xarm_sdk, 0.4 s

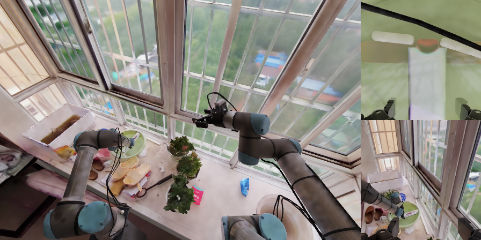R 426 -52 881, 57 64 -51, 75 -66 0, 88. L 721 582 52, 14 -22 -96, 51 85 -12, 88. Camera -112 27 1431, 67 2 -74, 6 -100 3
right.set_servo_cartesian([425.9, -52.2, 881.2, 180.0, -59.1, 48.3])
right.set_gripper_position(850)
left.set_servo_cartesian([721.0, 581.8, 51.6, -172.8, 13.7, 150.6])
left.set_gripper_position(850)

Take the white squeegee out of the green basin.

right.set_servo_cartesian([426.2, -52.3, 881.4, 179.9, -59.2, 48.4])
left.set_servo_cartesian([721.0, 581.8, 45.7, -172.8, 13.7, 150.6])
